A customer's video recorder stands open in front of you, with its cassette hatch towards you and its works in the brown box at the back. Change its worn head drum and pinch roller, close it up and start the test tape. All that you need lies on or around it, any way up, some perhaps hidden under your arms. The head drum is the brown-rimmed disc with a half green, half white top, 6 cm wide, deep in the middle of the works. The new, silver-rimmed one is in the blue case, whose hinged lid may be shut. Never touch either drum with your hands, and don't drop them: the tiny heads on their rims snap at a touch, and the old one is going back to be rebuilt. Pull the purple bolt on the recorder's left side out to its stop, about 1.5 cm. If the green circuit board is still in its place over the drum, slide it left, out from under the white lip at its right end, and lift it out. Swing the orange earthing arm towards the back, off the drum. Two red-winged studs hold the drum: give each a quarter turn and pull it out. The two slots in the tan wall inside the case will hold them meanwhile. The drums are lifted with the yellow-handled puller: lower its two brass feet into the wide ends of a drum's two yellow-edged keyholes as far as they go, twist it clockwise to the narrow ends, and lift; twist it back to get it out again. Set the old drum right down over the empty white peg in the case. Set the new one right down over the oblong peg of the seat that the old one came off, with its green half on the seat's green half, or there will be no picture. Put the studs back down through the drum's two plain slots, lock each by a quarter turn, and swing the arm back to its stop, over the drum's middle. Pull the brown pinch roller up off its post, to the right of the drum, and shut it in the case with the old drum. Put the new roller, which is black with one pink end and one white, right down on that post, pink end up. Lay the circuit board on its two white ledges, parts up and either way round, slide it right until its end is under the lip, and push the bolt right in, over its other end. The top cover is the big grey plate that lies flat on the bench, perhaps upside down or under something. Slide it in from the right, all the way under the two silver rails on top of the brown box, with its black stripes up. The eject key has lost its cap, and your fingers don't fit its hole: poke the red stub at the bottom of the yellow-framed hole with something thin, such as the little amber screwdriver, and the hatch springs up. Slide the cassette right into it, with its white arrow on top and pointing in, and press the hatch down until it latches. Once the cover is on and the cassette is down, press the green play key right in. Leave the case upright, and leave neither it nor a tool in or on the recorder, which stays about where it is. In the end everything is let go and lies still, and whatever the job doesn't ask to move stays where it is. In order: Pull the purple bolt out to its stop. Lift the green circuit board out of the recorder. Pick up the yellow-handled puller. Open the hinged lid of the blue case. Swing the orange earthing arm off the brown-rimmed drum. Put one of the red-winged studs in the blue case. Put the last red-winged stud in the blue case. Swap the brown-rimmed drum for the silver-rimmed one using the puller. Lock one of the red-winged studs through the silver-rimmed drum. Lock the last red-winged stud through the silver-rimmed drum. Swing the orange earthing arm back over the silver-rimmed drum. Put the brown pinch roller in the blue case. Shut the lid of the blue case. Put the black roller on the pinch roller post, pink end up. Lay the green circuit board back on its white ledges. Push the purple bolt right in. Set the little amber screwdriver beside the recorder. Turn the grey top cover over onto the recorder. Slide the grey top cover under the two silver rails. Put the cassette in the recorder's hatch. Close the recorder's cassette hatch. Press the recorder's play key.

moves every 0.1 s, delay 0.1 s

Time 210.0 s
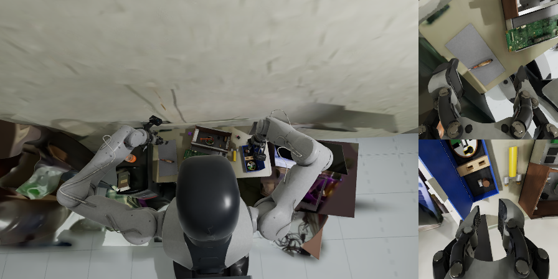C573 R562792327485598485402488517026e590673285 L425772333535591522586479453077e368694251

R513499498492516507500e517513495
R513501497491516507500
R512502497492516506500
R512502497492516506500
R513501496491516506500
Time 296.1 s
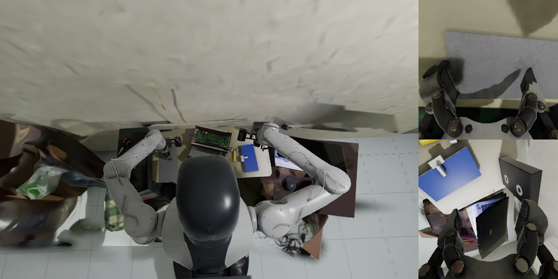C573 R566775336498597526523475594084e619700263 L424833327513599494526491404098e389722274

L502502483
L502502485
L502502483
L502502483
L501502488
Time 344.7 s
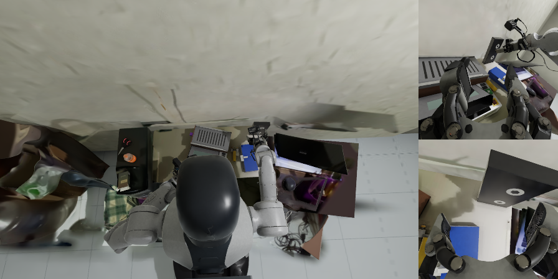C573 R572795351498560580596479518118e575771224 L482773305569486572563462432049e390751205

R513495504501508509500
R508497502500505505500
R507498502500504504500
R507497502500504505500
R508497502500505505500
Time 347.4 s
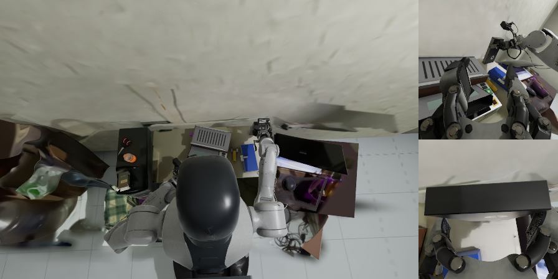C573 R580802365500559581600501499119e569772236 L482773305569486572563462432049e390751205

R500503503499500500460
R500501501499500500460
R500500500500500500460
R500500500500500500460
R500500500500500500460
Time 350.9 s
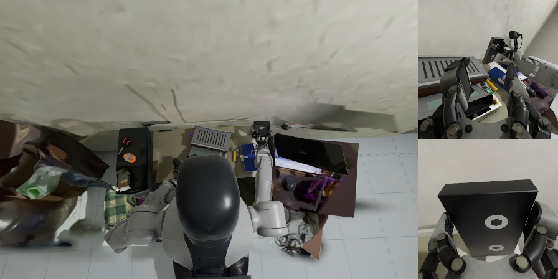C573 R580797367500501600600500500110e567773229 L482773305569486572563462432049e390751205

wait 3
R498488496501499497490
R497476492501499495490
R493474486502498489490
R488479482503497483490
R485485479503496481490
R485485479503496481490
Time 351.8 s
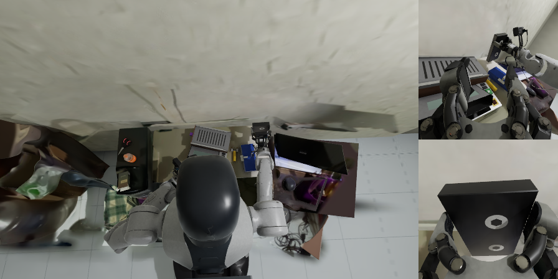C573 R577788361497499600598481503110e569772222 L482773305569486572563462432049e390751205

R486485480503496481490
R485484480503496482490
R485484479503496482490
R485484479503496481490
R485485479503496481490
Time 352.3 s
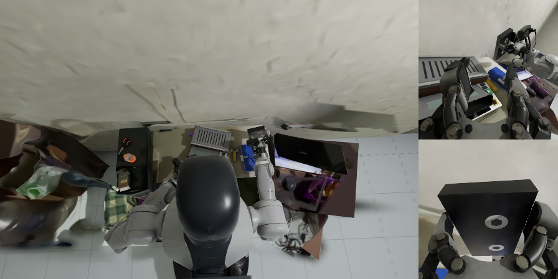C573 R570780351489496599586449507110e575768211 L482773305569486572563462432049e390751205

R485484479503496482490
R484486480502496482490
R483488481502496481490
R480493484503496482490
R478498486503496482490
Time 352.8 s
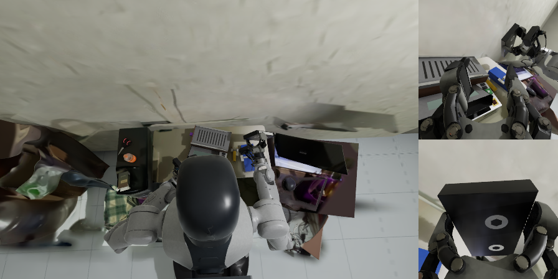C573 R562774342482497598562422509110e582763203 L482773305569486572563462432049e390751205

R475503488503496482490
R473504489503496482490
R472505490502496482490
R473504490503496482490
R475503491503496484490 L502485503500504503500
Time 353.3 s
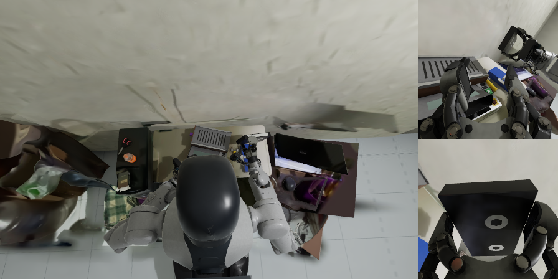C573 R549776336475500597531405508110e585760200 L482773305569486572563462432049e390750205

R477504491502497486490 L504471506499507506500
R482503493502497489490 L502468508501506505500
R480504493502497487490 L505482510500509507500
R477505492502497483490 L508494513498513510500
R472503490503496483490 L507494517499514511500
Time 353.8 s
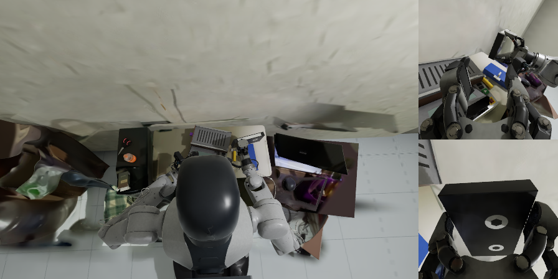C573 R539779332471504595504400506110e587760201 L485765308579497561557466425049e384747212

R472503490503496483490e520495515 L507496517500514512500
R473504491503496482490e524495520 L507498518500514512500
R471503490503494481490 L508499518499514512500
R472503490503495482490 L509498520499513511500
R470502490504494481490e537486561 L510497521499513510500
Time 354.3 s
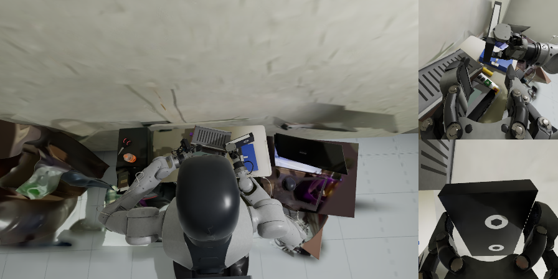C573 R526783327468511594471404502109e596758211 L490765315591517538541474413049e383747229

R470503491504493481490e525488560 L506497514500507506500
R471502491504494481490 L502497508
R472502492504495481490
R471501492504495482490
R474500493504495484490
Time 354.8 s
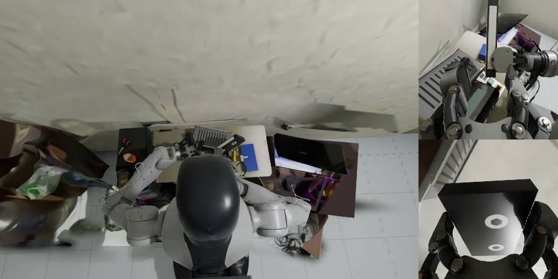C573 R512787322467519592439421495109e604754235 L492764320593523530535476409049e385747238

R477500494503496487490
R481500495503497490490
R488498498502498495490
R491498499501499496490
R491500498501499494490e494498519
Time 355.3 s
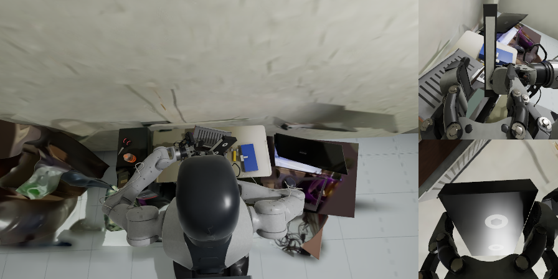C573 R504788319466523591425435489109e601755246 L492764320593523530535476410049e385747238

R490499497502498495490e494497522
R491498499502498496490
R492499499501499496490
R492500498501499496490
R492499498501499496490e493497519
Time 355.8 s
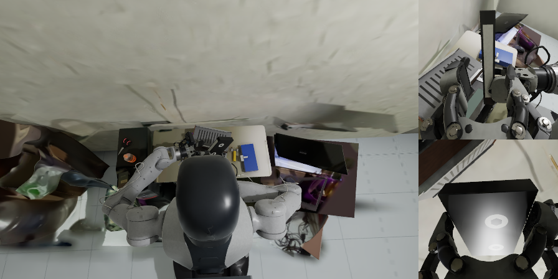C573 R500789318467525591420442487109e598755252 L492764320593524530535476410049e385747238

R494499498501499497490e494494521
R495496501
R498498501
hold
hold
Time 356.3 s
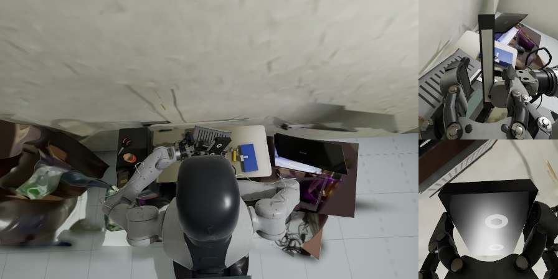C573 R499789318467526591418445485109e597754257 L492764320593524530535476410049e385748239

R499498500
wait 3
L510504503
L518507506499501500500
L515505503
L512503504
L512504504
L512503503499501501500
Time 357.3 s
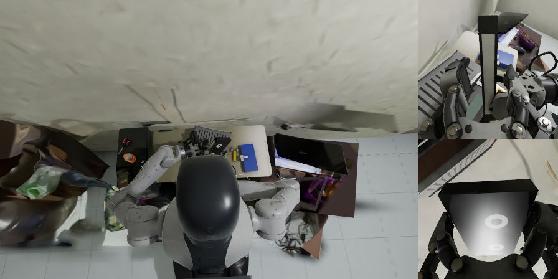C573 R499789318467525591418445485109e596754257 L499767322593524529535475409049e390751242

L509503503
L507501503
L506502502
L506501502
L507501502
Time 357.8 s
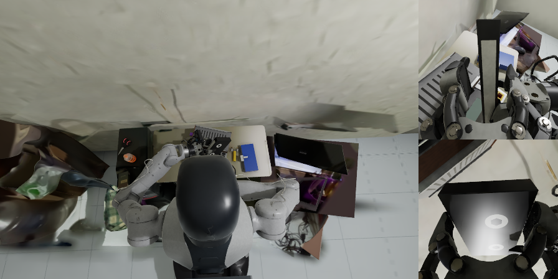C573 R499789318467525591418445485109e596754257 L503768323593525528534475409049e393752245

L506501502
L503501501500500500460
L501501500500500500460
L500500500500500500463
L500500500500500500474
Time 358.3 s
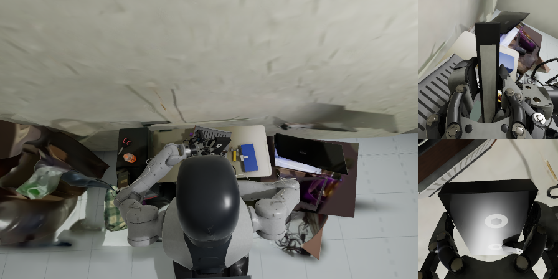C573 R499789318467525591418445485108e596754257 L505769324593525528534475409027e395753246

L500500500500500500474
L500500500500500500474
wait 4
R500500500500500500514
R500500500500500500513
R500500500500500500511
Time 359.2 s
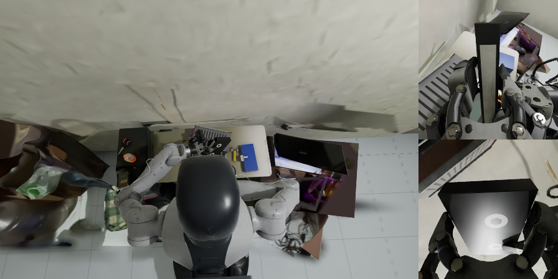C573 R499789318467525591418445485113e596754257 L505769324593525528534475409027e395753246

hold
hold
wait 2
R508497488
R516493476500501501500
R516496475
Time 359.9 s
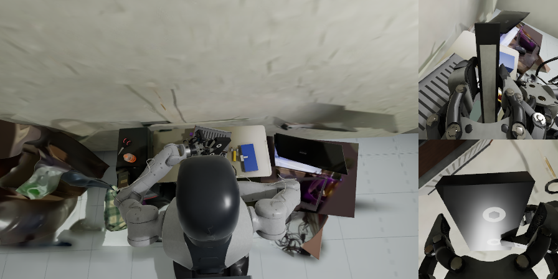C573 R500787315467524591418444485120e598753257 L505769324593526528534475409027e395753246

R523499489497500503500e519480504
R533498501497501505500e526470508
R540495508499502504500
R525498505
R525500504499501502500 L497499495504500503490
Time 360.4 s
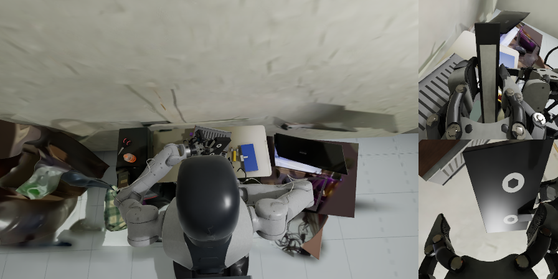C573 R513785312466525591422438488120e609743255 L505769324593526528534475409027e394753245

R531498505498501505500 L495498490508500506490
R540498508498503504500e523466492 L493499487509500508490
R526498505e513477499 L496500492505501505490
R525497505499501502500 L496501491504501505490
R531497506498501505500 L494501490507500508490
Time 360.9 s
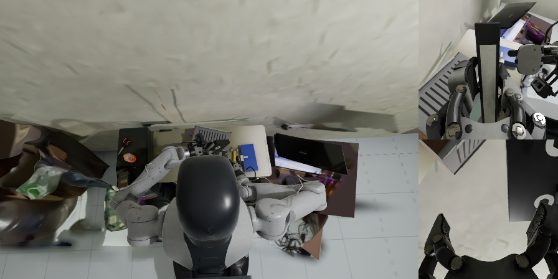C573 R526784314466525591427432492120e617732252 L503767320590530531536489407027e391751243

R541497508498503504500 L493501486509501509490
R526498505499502502500 L496502490505501505490
R526498505499502502500 L496503491504500505490
R532497506498502505500 L494502489507500507490
R541497508498503505500 L494502486508501508490
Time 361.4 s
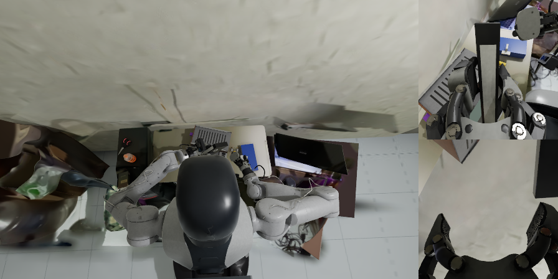C573 R539782316466525591434425495120e623721245 L500767316586536536536505407027e387749240

R527499505 L496503490505501505490
R527499505499502501500 L496504490505501506490
R532497506498501505500 L494505489507500508490
R542496508498503504500 L494505487508500508490
R528498506499502501500 L497505490504501505490
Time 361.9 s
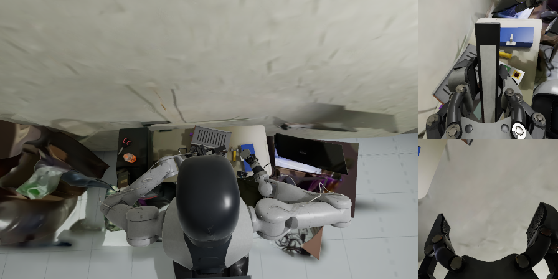C573 R554781319465525590441419500120e626711238 L497767312582541540534522409027e383746237

R512499503 L496507488506501507490
R503500501 L492510485511500511490
L492514479512501513490
L493516478512501513490
L493517479513501512490
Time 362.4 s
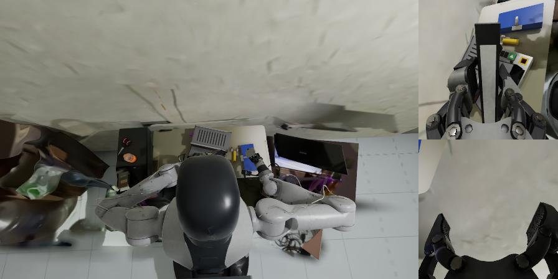C573 R559781320466525591441419501120e627708235 L494771306574546548528545415027e379742233

L493518479512501512490
L492519479511501513490
L493518479512501513490
L493520479512501512490
L494522479511501512490
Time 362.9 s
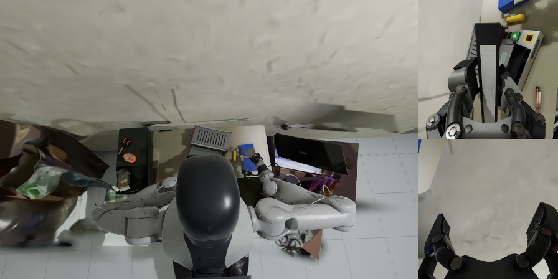C573 R559781320467525591441419501120e627708235 L490778297564548560513570430027e377740227

L494526481512501513490
L495528482512500512490
L496529483510500511490
L498526486507501509490
L498521489506500507490
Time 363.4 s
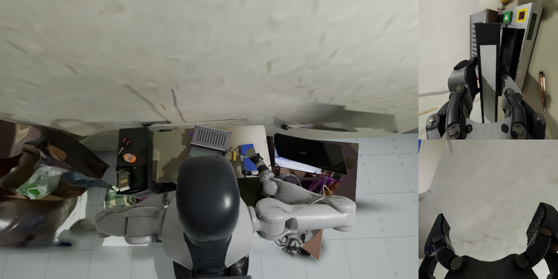C573 R559781320467525591441419501120e627708235 L487789290555546570496585448027e378742222

L498515493504500505490
L499513495501500503490
L500511499
L500511500501500501490
L500509500
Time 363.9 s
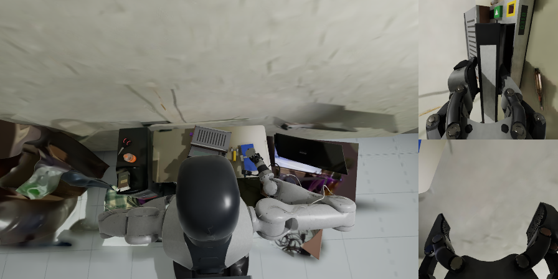C573 R559781320467525591441419501120e627708235 L487795288552545573491587452027e381745221

L500509499
L500508499501500501490
L500508500
L500506499
L500503499
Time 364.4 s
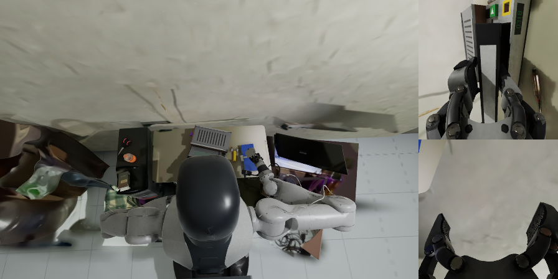C573 R559781320467525591441419501120e627708235 L487799289552545573490588453027e382746221

hold
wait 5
L501505503
L503509507501499501490
L504510507
L503509506
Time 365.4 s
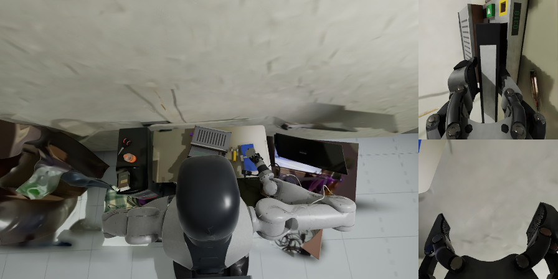C573 R559781320467525591441419501120e627708235 L488802289551545574490588454027e383748221

L502508508
L502506510
L502507515
L503508518
L504509519
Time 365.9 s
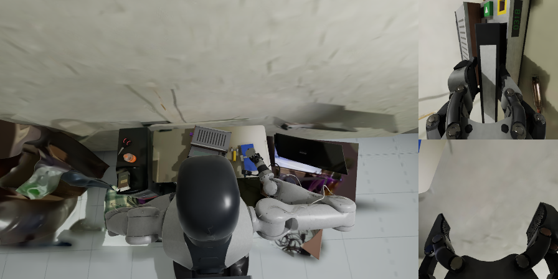C573 R559781320467525591441419501120e627708235 L489806294551544574490588454027e386751223

L503508517
L502506514
L501503508
L501503507
L501503508
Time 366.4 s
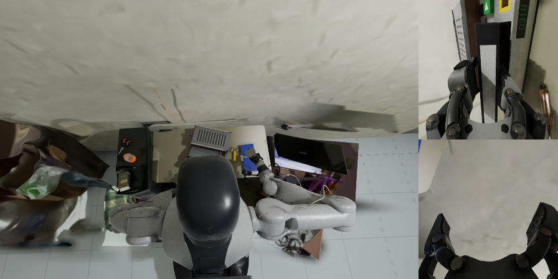C573 R559781320467525591441419501120e627708235 L490809300551544574490588454027e389753226

L501503509
L501503508
L501503508
L501503508
L501502506
